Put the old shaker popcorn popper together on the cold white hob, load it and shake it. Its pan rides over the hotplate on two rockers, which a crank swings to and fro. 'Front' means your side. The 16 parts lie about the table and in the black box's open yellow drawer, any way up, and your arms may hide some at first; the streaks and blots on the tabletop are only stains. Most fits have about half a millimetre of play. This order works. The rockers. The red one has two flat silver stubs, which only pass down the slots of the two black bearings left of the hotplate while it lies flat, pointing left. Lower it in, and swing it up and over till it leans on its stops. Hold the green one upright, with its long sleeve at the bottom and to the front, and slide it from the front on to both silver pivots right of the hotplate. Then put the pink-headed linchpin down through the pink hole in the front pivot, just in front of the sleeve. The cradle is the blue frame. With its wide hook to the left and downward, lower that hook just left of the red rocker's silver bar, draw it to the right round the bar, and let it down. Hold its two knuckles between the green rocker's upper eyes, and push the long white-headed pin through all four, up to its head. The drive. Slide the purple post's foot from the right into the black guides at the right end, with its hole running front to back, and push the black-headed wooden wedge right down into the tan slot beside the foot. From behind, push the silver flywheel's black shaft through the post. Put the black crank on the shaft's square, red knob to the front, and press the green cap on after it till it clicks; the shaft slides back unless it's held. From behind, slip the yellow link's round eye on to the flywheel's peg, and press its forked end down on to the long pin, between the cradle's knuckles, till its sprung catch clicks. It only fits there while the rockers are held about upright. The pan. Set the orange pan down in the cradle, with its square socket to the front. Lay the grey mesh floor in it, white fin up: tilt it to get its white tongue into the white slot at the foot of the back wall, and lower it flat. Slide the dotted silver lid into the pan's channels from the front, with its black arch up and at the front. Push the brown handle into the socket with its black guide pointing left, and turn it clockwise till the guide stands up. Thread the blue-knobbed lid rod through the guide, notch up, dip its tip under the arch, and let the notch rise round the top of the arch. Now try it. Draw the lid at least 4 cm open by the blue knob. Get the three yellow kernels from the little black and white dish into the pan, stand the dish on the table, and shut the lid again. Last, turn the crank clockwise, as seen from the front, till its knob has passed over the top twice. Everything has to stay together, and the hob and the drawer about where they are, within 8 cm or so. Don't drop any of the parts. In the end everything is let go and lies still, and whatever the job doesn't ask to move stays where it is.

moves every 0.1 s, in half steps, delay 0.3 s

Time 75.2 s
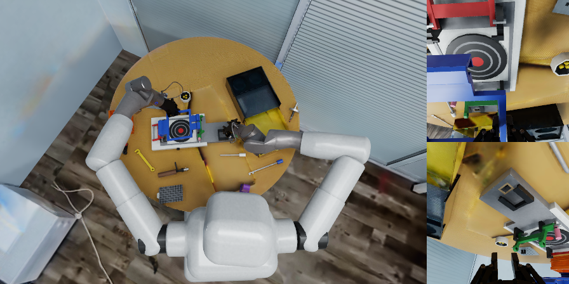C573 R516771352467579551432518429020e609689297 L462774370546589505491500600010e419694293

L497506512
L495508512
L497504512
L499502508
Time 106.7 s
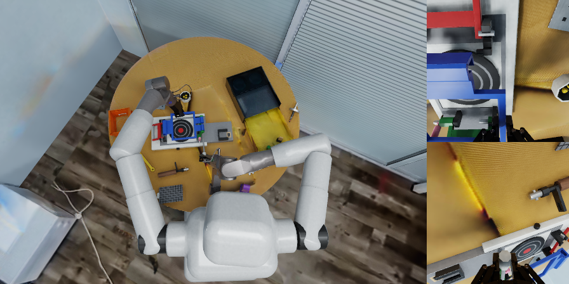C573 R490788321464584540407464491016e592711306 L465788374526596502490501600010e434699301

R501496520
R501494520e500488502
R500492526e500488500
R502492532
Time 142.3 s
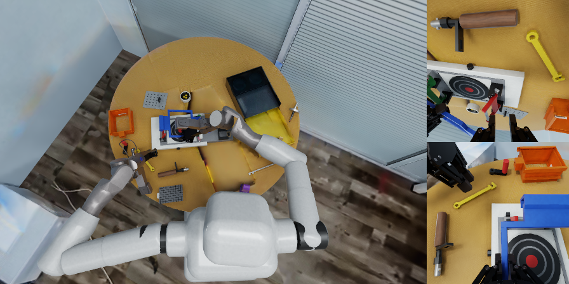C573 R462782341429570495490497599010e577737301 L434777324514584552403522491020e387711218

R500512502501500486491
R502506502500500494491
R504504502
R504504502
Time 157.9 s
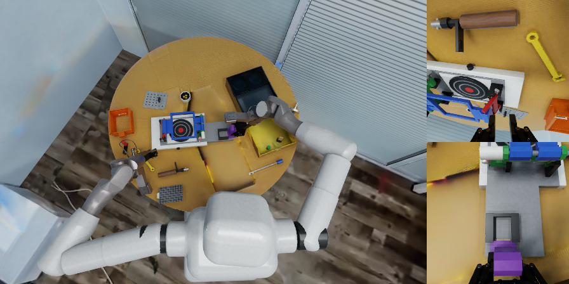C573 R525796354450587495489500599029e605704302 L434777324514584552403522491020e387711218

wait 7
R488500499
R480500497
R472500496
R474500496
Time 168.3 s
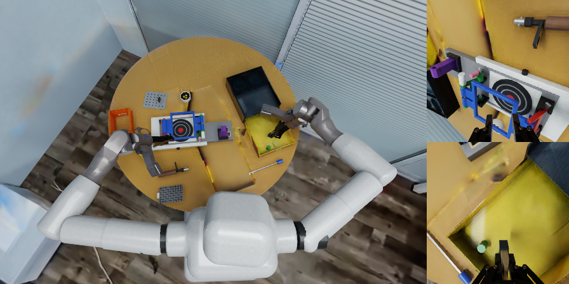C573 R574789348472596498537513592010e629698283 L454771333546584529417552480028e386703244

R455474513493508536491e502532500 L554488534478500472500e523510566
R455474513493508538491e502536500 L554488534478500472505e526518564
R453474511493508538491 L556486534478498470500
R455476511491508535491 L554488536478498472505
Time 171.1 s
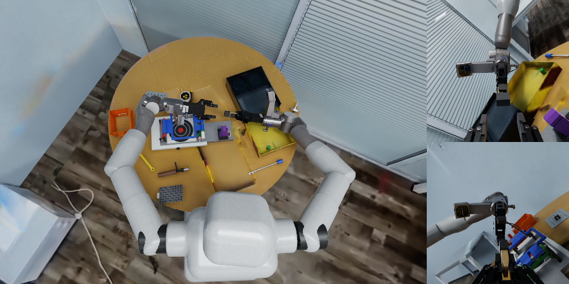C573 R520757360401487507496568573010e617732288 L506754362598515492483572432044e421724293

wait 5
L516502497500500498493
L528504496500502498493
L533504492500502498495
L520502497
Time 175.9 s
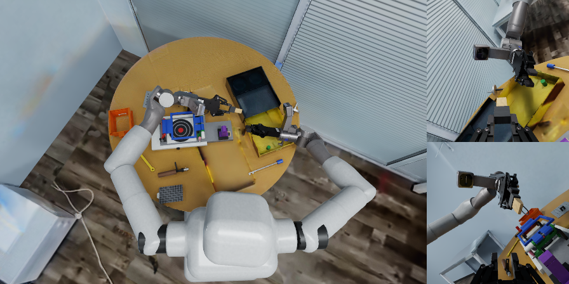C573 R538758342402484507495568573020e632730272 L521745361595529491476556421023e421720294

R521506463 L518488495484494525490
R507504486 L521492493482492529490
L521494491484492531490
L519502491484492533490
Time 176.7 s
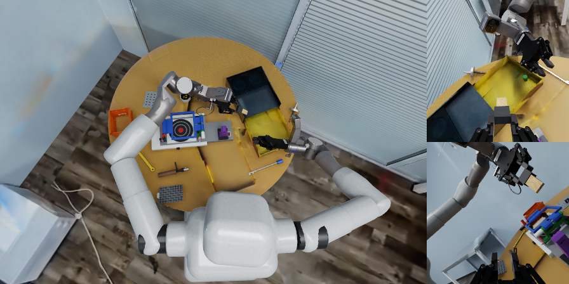C573 R545758330402484508495568573020e638726262 L529742359580559489469525408023e427705299

L501534492492488533490e538454507
L496538496493486536490
L494544494493486536490
L495546492495486536490
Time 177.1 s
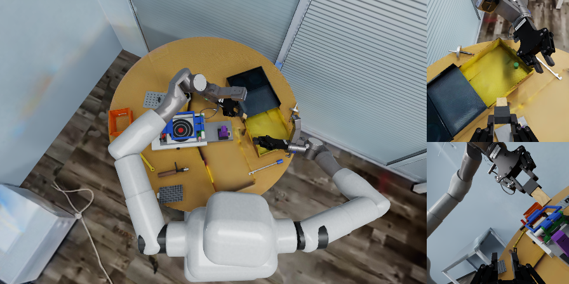C573 R545758330402484508495568573020e638726262 L530747357565575489473510404023e434697301

L488550495498484534490
L488554495498484534490
L486560493500482534490
L486562495502482534490
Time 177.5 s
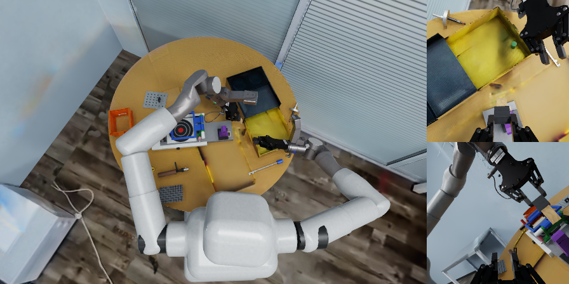C573 R545758330401485508495568573020e638726262 L529756356545589492483500401023e442692302

L484566493502484532490
L486564495502486528490
L488550497501488520490
L492542497501490514490
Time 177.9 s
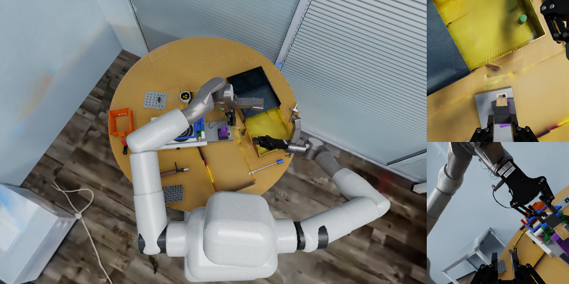C573 R545758330401485508495568573020e638726262 L526767355526596496495497400023e449690303

L492536499501492512490
L492532497501494510490e522504502
L494526502501494508490e520500499
L492520503501496508490
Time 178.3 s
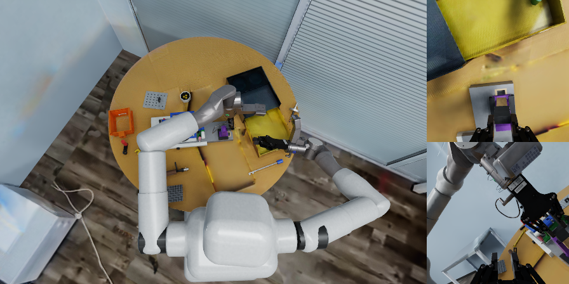C573 R545758330401485508495568573020e638726262 L524778354510600499504498400023e456692304

L494516502502496506490
L496516502502496506490
L496516500500496504490
L496516500500496504490
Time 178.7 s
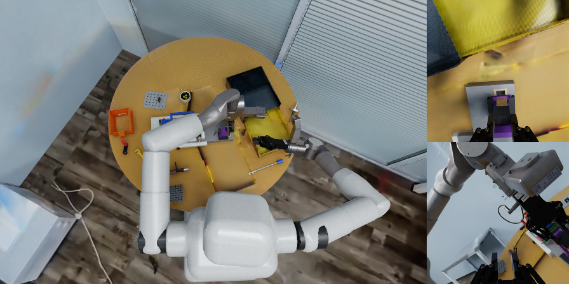C573 R545758330401485508495568573020e638726262 L523783353504600500507499400023e460693304

L496512502
L498508502
L498504502
hold
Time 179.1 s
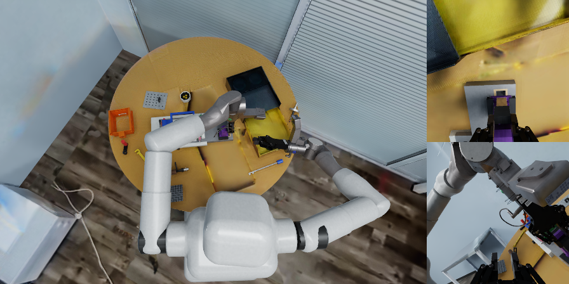C573 R545758330401485508495568573020e638726262 L522785353501600500509500400023e461695304

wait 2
L498506500510498503490
L500510498518498503490
L505514484518502501490
L505514484518502499490
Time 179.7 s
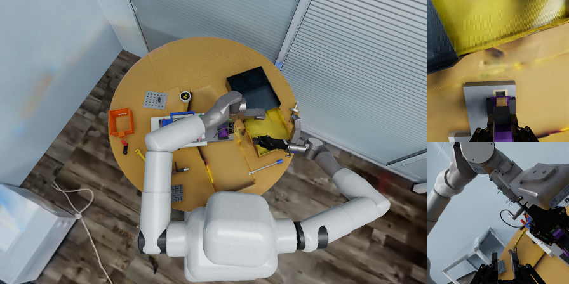C573 R545758330401485508495568573020e638726262 L522786354500600502510502401023e461695304

L505514486510502499490
L503514488
L502510496e508488499
L500508498e512484499
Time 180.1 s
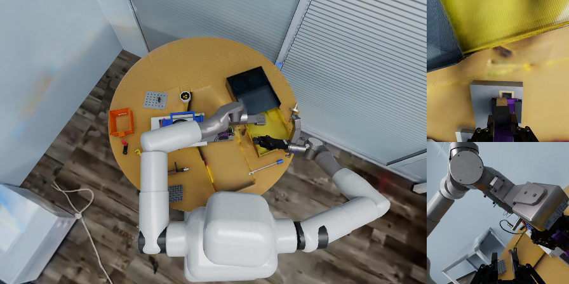C573 R545758330401485508495568573020e638726262 L522788354498599515510515402023e456698305

L498502502
L498502498
L498502496
L498502496
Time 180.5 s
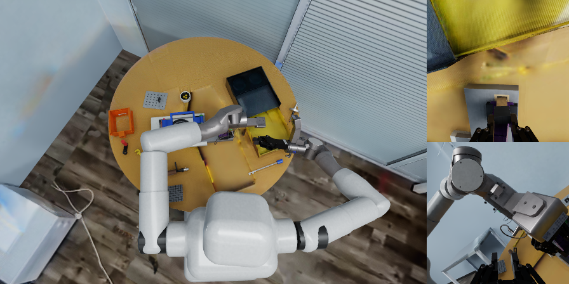C573 R545758330401485508495568573020e638726262 L522791352500599515510515402023e456698305

L500502500492500499490e516480497
L500504504486500499490e528474496
L500504506486500501490
L500504506486500499490
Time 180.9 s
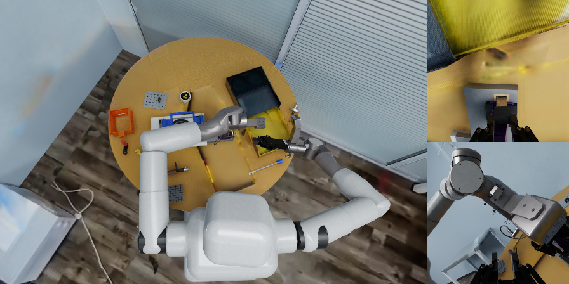C573 R545758330401485508495568573020e638726262 L522791351499599515510515402023e457698305

L500508506488500499490
L500512504492498499490
L500512502
L498512502496500500490
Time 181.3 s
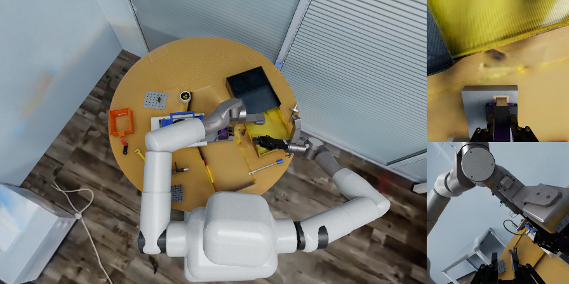C573 R545758330401485508495568573020e638726262 L522791353500600507510507401023e461695304

L500512504494500500490
L500512504
L500506502
hold
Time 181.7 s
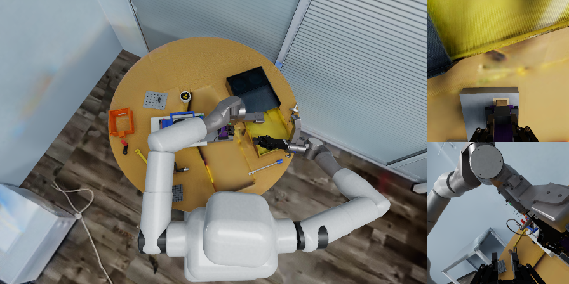C573 R545758330401485508495568573020e638726262 L522794353500600502510502401023e464696304

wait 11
L498502502498500500514
L498502502498500500511
L498502500500500500509
hold
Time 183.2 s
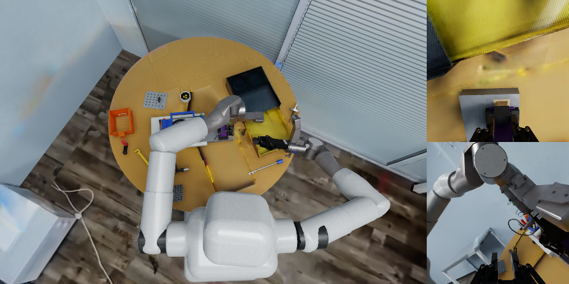C573 R545758330401485508495568573020e638726262 L522794353501600500510500401024e465697304

hold
hold
hold
hold
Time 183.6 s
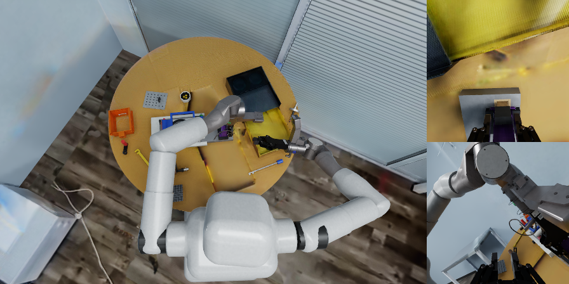C573 R545758330401485508495568573020e638726262 L522795354500600500510500401033e465697304

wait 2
R519510515505500484500 L502488500
R538520531510502469500 L500478500
R553518546515504463500 L500468502
R553516546514504465500 L500464502
R551516548516504465500 L502456502
R553516546516504465500 L500452502
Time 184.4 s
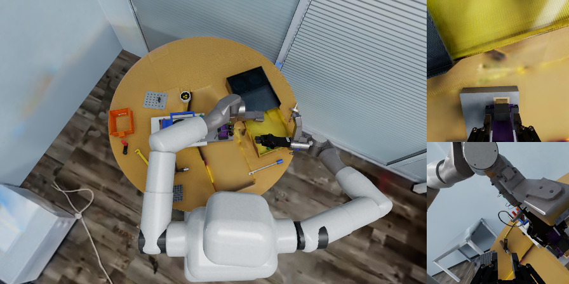C573 R549762333400499507504565576020e639724262 L522792353501600500510500401033e465695304

R553514546514504465505 L500470502
R553516546514504465505 L500488502e494502502
R551516544514502465500 Le496510502
R551516544514502465500 L502502496
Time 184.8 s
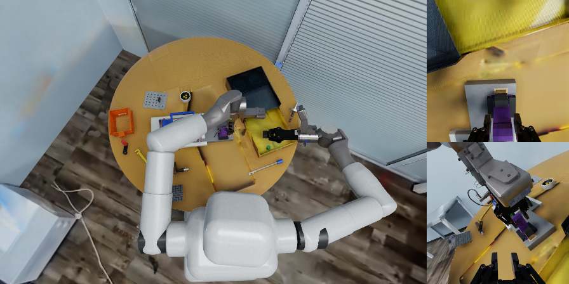C573 R558767341403523509520554582020e640720262 L522784354501600500510500401033e464691303

R549514546514502465500
R549514544514502465500
R547516543514502465500
R547518541514502465500
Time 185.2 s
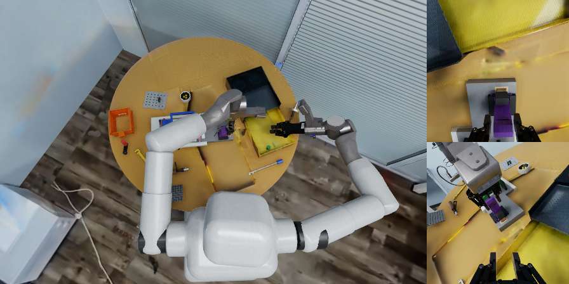C573 R568771349413547513533539586024e640718263 L522783353501600500510500401033e463691303

R547516541514502465505
R547516541514502467505
R547516541514502467500
R547518541514502465500
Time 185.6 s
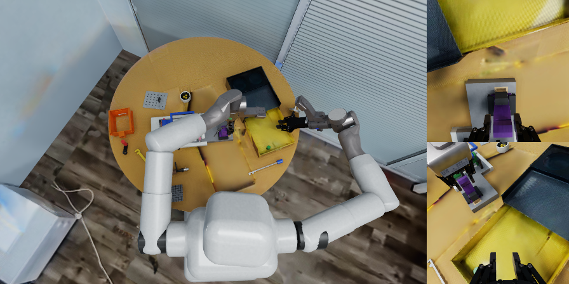C573 R578776357428566519542520589025e639716266 L522783353501600500510500401033e463691304

R547518541514502465500
R543518539513502465500e493506514
R543518537513500465500e493508514
R540518537512500467500
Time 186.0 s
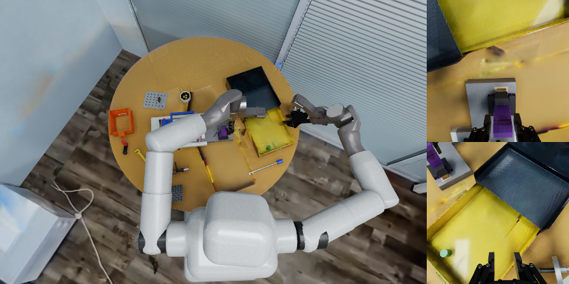C573 R587780364444579527546502589028e639714268 L522783353501600500510500401033e463691304

R540520533512502469500
R532514528510500475500
R525512522508500478500
R515506515505500488500
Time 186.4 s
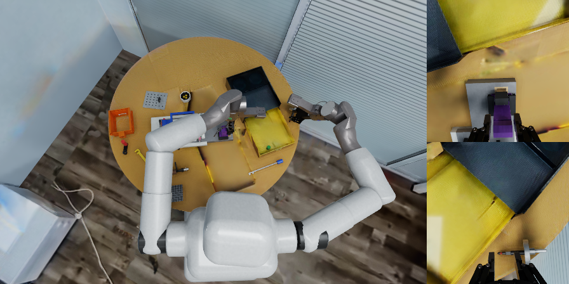C573 R599784373469588536544479587028e637715271 L522783353501600500510500401033e463691304

R511506511503500490500
R517506513505500488500
R515506511505502490500
R513506509503502492500
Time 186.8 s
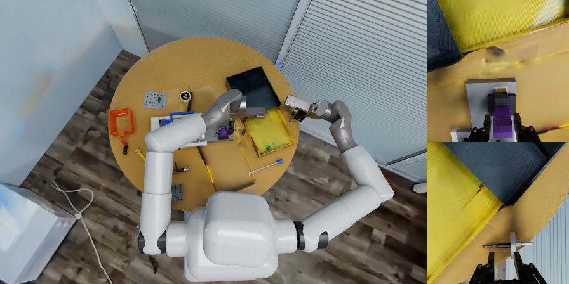C573 R603787377481589541541469586028e636715272 L522783353501600500510500401033e463691304

R511506509503500492500
R511506509503500492500
R513504509503500490500
R512504507503500492500
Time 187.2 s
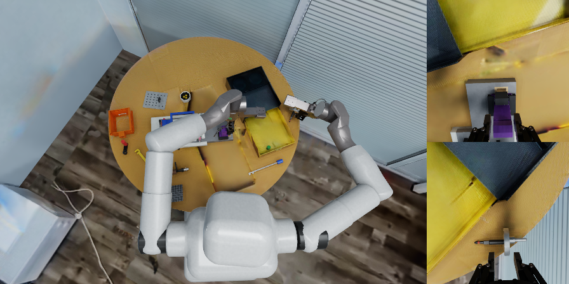C573 R605788379487589543539465585028e635715273 L522783353501600500510500401033e463691304

R506500504
hold
hold
hold
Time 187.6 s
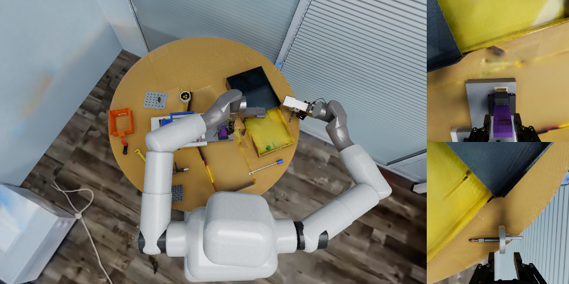C573 R607788381492589545537461584028e635715274 L522783353501600500510500401033e463691304

R502516506500500500495
R499528512498500502495
R497532510
R498518506
R498514504
R498516506
